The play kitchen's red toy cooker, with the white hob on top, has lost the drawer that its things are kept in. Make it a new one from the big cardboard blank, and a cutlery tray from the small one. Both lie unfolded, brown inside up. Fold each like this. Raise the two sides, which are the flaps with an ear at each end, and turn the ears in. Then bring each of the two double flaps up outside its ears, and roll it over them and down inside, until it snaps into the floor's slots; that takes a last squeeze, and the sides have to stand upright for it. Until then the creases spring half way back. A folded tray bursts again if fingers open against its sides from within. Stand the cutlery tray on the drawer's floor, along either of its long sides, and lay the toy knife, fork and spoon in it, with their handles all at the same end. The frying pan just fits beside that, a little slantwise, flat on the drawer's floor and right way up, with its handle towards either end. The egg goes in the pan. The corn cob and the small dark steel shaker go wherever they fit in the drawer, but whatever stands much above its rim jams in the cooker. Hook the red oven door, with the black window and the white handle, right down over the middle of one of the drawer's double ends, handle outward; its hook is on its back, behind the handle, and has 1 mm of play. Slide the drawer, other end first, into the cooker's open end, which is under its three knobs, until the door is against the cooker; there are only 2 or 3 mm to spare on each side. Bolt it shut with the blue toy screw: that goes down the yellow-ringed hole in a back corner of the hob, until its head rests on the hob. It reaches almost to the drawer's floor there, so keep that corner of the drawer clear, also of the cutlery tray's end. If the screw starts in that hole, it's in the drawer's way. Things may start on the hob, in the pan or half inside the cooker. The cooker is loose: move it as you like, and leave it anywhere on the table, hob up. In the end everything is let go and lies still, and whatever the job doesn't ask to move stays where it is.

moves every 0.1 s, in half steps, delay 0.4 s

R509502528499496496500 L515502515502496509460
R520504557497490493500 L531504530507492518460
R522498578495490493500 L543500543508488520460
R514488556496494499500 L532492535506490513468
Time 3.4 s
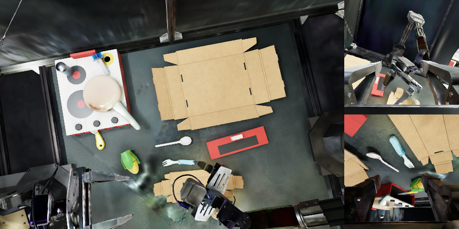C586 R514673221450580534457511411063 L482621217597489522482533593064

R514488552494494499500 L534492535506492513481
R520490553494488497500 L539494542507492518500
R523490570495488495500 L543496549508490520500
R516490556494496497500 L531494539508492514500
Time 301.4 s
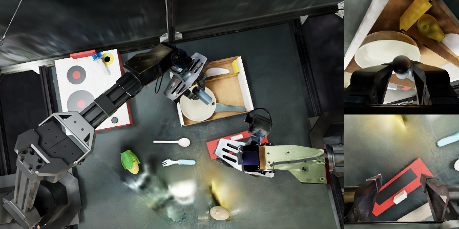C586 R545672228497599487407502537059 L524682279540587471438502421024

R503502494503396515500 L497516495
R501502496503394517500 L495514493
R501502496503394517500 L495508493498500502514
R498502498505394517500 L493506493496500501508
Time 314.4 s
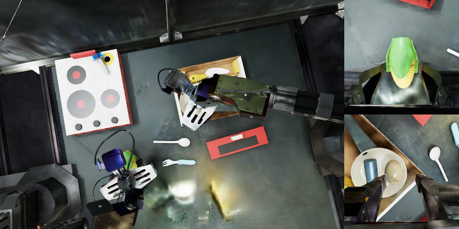C586 R520673263492599487446484417044 L469685226481591538411500455048

R520502418509474498493
R520502416509472498500
R520502416507472497500
R520502418507474497500
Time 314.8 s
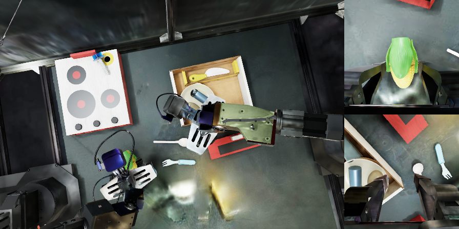C586 R522672250493599490458488410036 L469685226481591538411500455048

R521504421507474497500
R521504421507474497500
R521502425507476497500
R516502448505484497500
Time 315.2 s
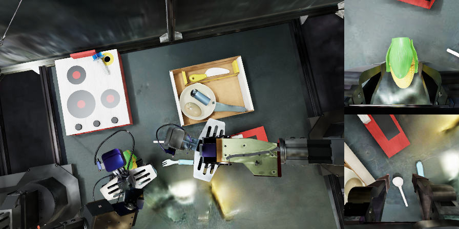C586 R525672235496600493473492404033 L469685226481591538411500455048

R514504458505486497500
R511504463505488497500
R509504465505488497500
R507506465502490498500
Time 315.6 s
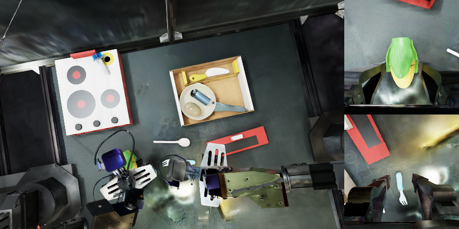C586 R527672222498600496488496401033 L469685226481591538411500455048

R506508471503492496500
R505510476503492496500
R504510480503494496500
R504508480502494498500
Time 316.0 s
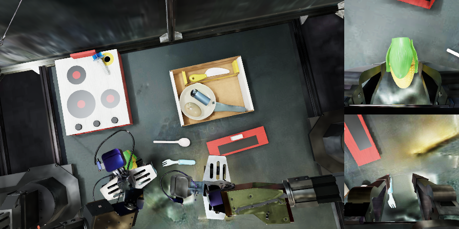C586 R529672216499600498495498400033 L469685226481591538411500455048

R504510480502494498500
R504508480502494498500
R503508486
R500508492
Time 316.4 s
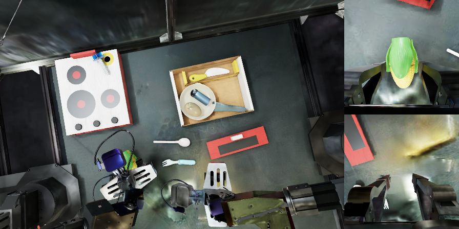C586 R530672212500600498499498400033 L469685226481591538411500455048

R501510496
R500508498
R500508498
R500508498
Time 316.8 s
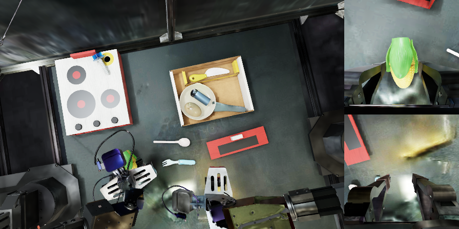C586 R530672210500600499501499400033 L469685226481591538411500455048

R500506498
R500504498
hold
hold
hold
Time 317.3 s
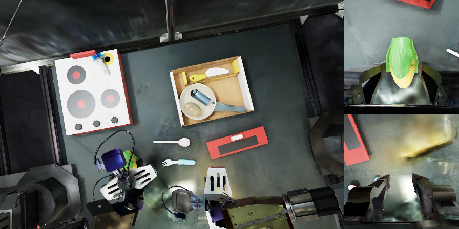C586 R530673210500600499502499400033 L469685226481591538411500455048

L518492522494514501490
L536484544489530502490
L534484543492522500490
L538484548492522498490
L545482553490530498490
L534486545492522498490
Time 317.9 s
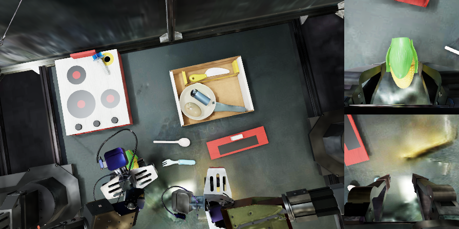C586 R530673210500600500502499400033 L471684227483591537407498462048

L535486550494522499490
L545484553492532498490
L536486546494524499490
L539484550494524497490
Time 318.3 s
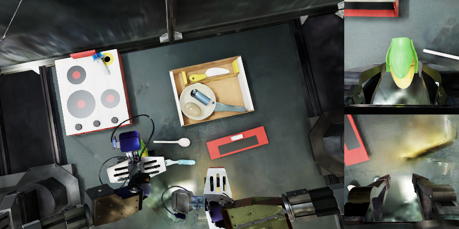C586 R530673210500600500502500400033 L478681235489593535402496480048

L547482554493532497490
L536484546494524497490
L539482552497522495490
L548480556496532497490
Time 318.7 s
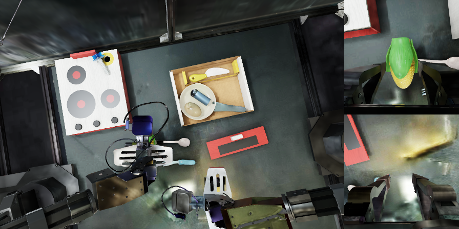C586 R530673210500600500502500400033 L484678243495594532400495498048

L538484546496524497490
L546484548497524495490
L556486549497532495490
L547488542497524493490
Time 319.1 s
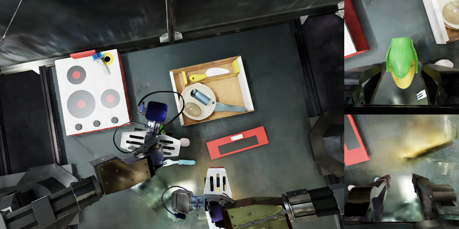C586 R530673210500600500502500400033 L490676250501596529402496517048

L551490542497524493490
L565492543497530493490
L552492535499524494490
L554494535500524492490
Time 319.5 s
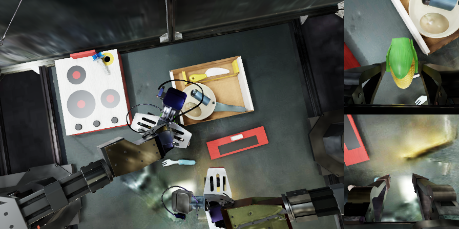C586 R530673210500600500502500400033 L498674257507596526407497536048

L565490541502532492490
L554490535502524492490
L556490537502524490490
L567490542502532490490
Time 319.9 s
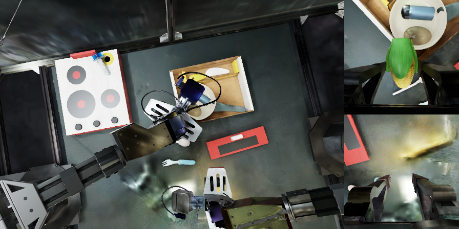C586 R530673210500600500502500400033 L507673262513597523415499552048

L552490537502524492490
L556488537502524490490
L567486543504532489490
L554488537504524491490
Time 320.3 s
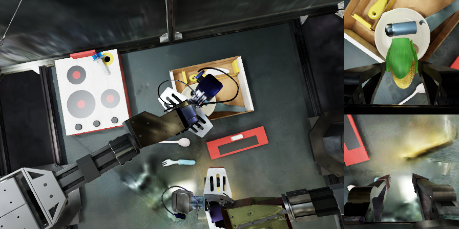C586 R530673210500600500502500400033 L516674267519596520426501568048

L554486537504524491490
L565484541504532489490
L552482537504524489490
L554482539506524489490
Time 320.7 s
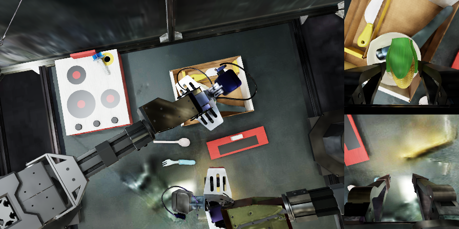C586 R530673210500600500502500400033 L526674272525595516441502581048

L565480545507530485490
L554480535507524487490
L547496533507524487490
L550510534507528485490
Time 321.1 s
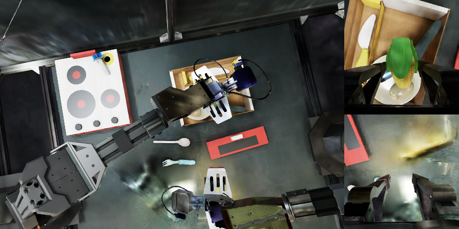C586 R530673210500600500502500400033 L535675276530594513456502590048

L537504530506520489490
L519500520504506491490
L509492516502500492490
L508500514502500492490
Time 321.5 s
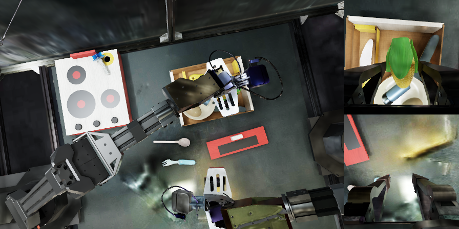C586 R530673210500600500502500400033 L544677281536593510474500597048

L504514513501498494490
L502518513501498494490
L502518511
L500514510
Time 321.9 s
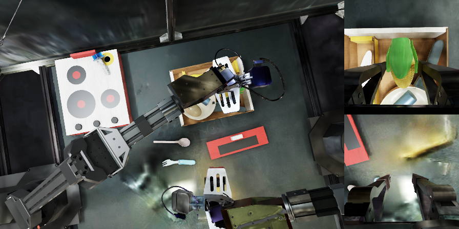C586 R530673210500600500502500400033 L547681282539592508480500598048

L500504510
L502502511501498494490
L502502511
L500502510
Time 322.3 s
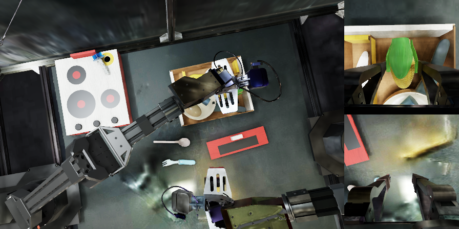C586 R530673210500600500502500400033 L547686282539592508480500598048

L500498510
L500500510
L498504508
L498504508
